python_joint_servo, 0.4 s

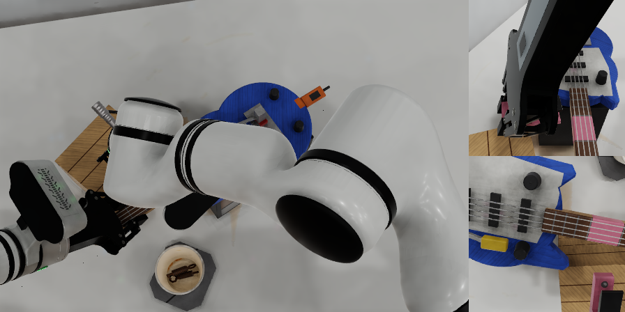R joints 129 102 -21 58 143 -34 36, 404 96 201, 35 14 -93, -52 85 -7, 16. L joints -33 -61 148 103 -106 -22 48, 318 112 158, 25 -62 -75, -93 -37 0, 23. Camera 109 15 1037, 28 -6 -96, -22 -97 0
right.servo_j([2.254, 1.779, -0.365, 1.019, 2.495, -0.602, 0.622])
right.gripper.move(0.016)
left.servo_j([-0.574, -1.062, 2.576, 1.797, -1.846, -0.377, 0.840])
left.gripper.move(0.023)

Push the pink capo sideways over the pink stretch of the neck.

right.servo_j([2.188, 1.872, -0.432, 0.990, 2.541, -0.515, 0.768])
right.gripper.move(0.000)
left.gripper.move(0.000)
